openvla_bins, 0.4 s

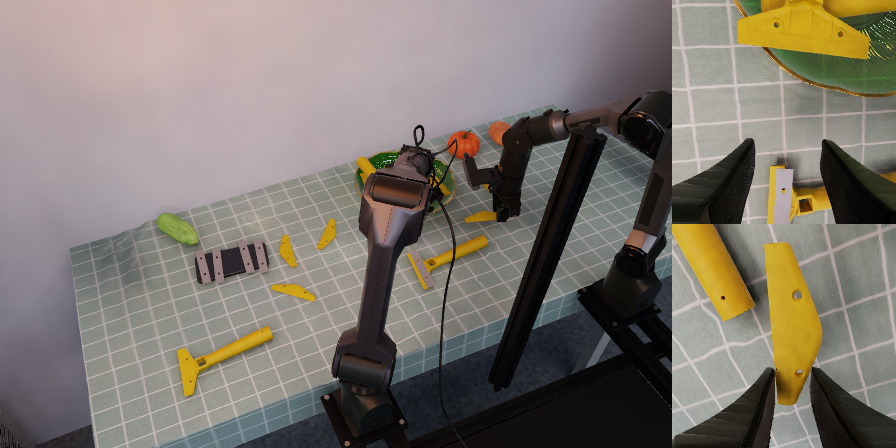R 371 -26 1364, 2 68 73, -6 -73 68, 23. L 155 -7 1322, 2 51 86, 94 -30 15, 44. Camera 1016, 0 -70 -71

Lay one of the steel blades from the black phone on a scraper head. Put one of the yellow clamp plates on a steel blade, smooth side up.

103 145 109 132 149 149 48 119 107 140 128 126 125 114
